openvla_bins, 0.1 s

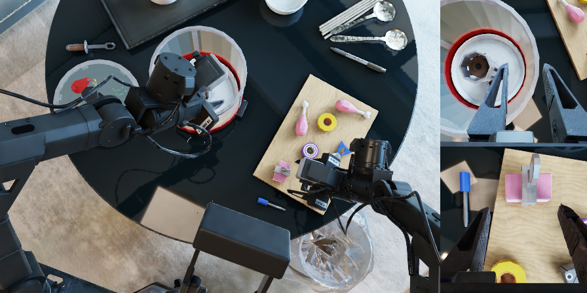R 173 67 899, -63 -10 77, 34 -93 16, 63. L -12 -96 757, 54 -28 79, 61 78 -14, 32. Camera 960, 0 -16 -99

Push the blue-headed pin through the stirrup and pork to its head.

128 128 128 128 128 128 161 133 138 129 129 131 142 79
